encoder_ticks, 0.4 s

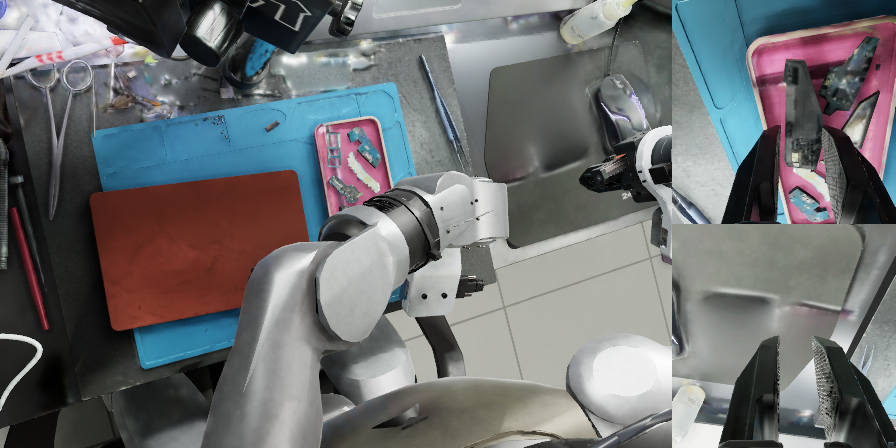R joints -48 -113 75 -5 -92 -50 -21, 123 -366 90, 0 -1 -100, -8 100 -1, 17. L joints -95 -23 -104 45 4 -20 -64, 146 -147 24, 0 1 -100, 31 95 0, 22. Camera 210 140 702, -6 -33 -94, -34 -88 33
1505,764,2905,1996,1004,1473,1809,17,968,1792,870,2565,2097,1817,1317,22

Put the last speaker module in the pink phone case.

1505,764,2905,1996,1004,1473,1809,16,985,1778,855,2600,2106,1799,1328,0
